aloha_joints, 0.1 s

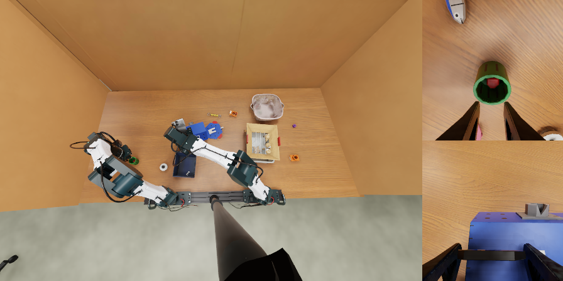R joints 59 127 105 -32 27 32, 358 191 130, 67 21 -71, 31 -95 0, 61. L joints 49 107 80 -64 0 12, 221 505 77, -2 -2 -100, 60 -80 0, 24. Camera 19 35 896, 35 -1 -94, -2 -100 0
[0.850, 1.872, 1.395, -1.109, -0.003, 0.212, 0.25, 1.036, 2.211, 1.839, -0.561, 0.468, 0.554, 0.66]

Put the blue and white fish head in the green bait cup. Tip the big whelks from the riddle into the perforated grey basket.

[0.850, 1.872, 1.395, -1.109, -0.003, 0.213, 0.27, 1.038, 2.204, 1.837, -0.565, 0.469, 0.556, 0.66]
